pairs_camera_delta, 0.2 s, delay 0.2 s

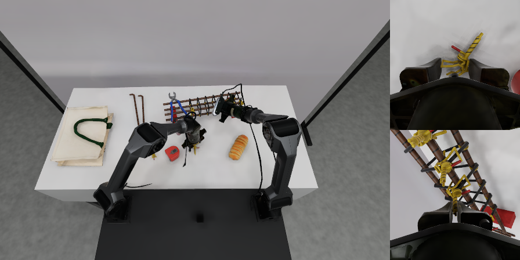R 123 -126 1057, -46 -28 84, -37 92 11, 6. L 1 72 1095, 8 41 91, -79 58 -19, 42. Camera 1003, 1 -51 -86

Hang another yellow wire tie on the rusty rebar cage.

R: position x=-2 y=+5 z=+4 rotation rx=+0.0 ry=-0.7 rz=-0.1 grip=+19 | L: position x=-15 y=-21 z=-43 rotation rx=-1.4 ry=-0.4 rz=-1.9 grip=-6
